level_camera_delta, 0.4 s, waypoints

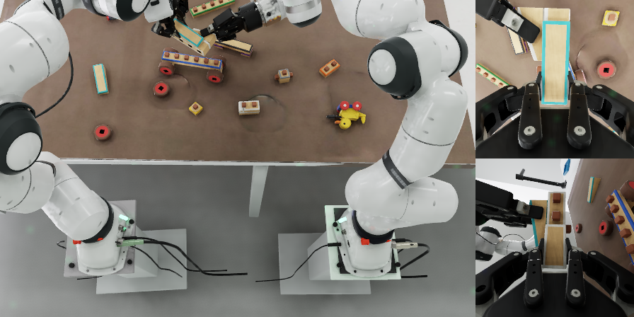R -93 960 753, -92 11 -38, 4 98 19, 32. L -163 931 753, 20 97 11, -54 21 -82, 32. Camera 1153, 0 93 36, 100 0 0

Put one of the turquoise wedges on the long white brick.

R501500500500499500468 L500501499500500501468
